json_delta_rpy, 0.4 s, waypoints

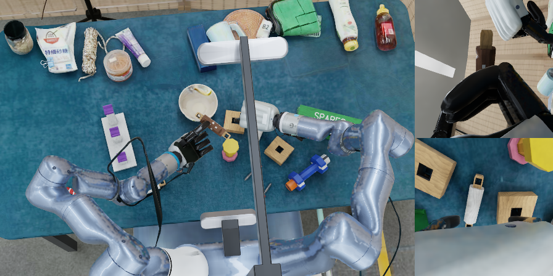R 434 -119 59, 17 -4 -98, 25 97 0, 72, tips -9 81 131, -22 139 146, -25 79 89, -39 79 74, -58 82 68. L 398 20 163, 65 -61 45, 42 -20 -88, 23, tips 3 97 119, 24 116 143, 24 77 86, 39 75 74, 56 75 66. Camera -133 70 1474, 35 -3 -94, -8 -100 0

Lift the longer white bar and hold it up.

{"right": {"rotation": {"roll": -0.3, "pitch": 0.0, "yaw": -0.2}, "grip": 0.78, "thumb": {"thumb_x": 0.1, "thumb_y": 0.9, "thumb_z": -0.7}, "index": {"index_x": 0.0, "index_y": -0.2, "index_z": 0.0}, "middle": {"middle_x": 0.0, "middle_y": 0.0, "middle_z": -0.1}}, "left": {"position": {"x": 40.4, "y": -0.9, "z": 0.7}, "rotation": {"roll": 26.7, "pitch": -20.6, "yaw": -14.9}, "grip": 0.00, "thumb": {"thumb_x": 0.2, "thumb_y": -0.4, "thumb_z": 0.6}, "index": {"index_x": 0.0, "index_y": -0.7, "index_z": -0.2}}}
